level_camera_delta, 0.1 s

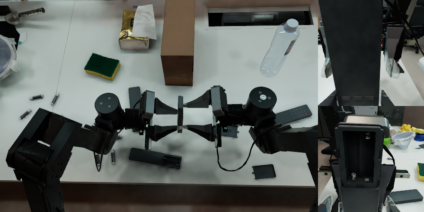R 30 713 310, -100 1 2, 2 2 100, 56. L 7 738 310, 100 1 -3, -3 -2 -100, 38. Camera 864, -5 90 43, 100 6 0

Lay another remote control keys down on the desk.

R489502504499502500498 L500500500500500500489
